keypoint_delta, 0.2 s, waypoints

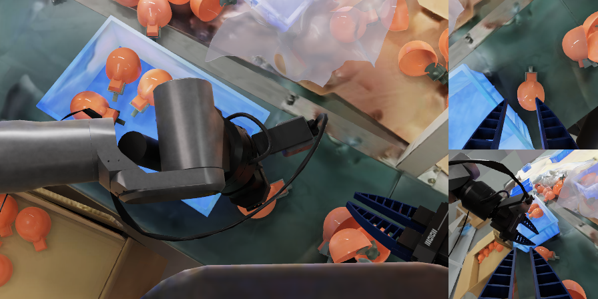R 175 713 142, -81 25 52, 57 53 63, 20. L 50 828 215, 33 94 12, 40 -2 -92, 41. Camera 930, 0 96 29, 100 0 0

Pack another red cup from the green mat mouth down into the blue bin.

R500500500498498497503502503 L516518489500500491500501500
